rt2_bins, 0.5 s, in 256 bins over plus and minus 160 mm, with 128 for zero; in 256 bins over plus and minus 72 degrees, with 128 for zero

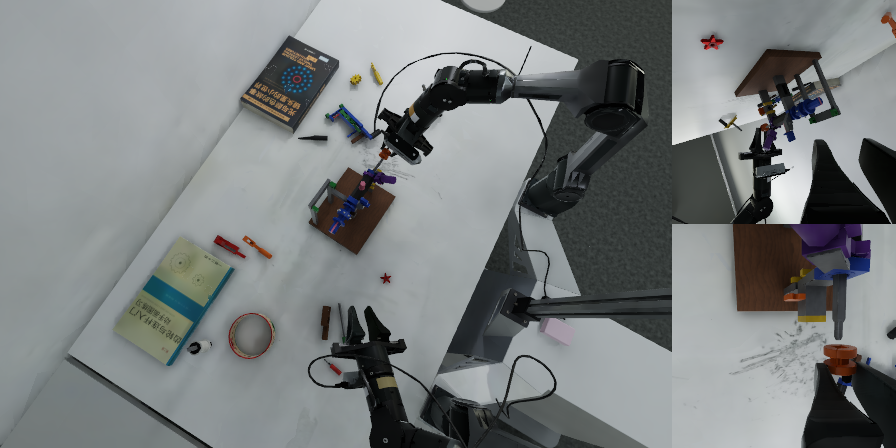R 402 -165 122, 28 23 -93, 96 -8 27, 23. L 281 212 178, 60 -65 -47, 80 48 35, 29. Camera 321 237 876, 13 -22 -97, -87 -49 0

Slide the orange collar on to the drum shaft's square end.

0 127 132 127 128 128 128 222 128 128 128 128 128 128 176
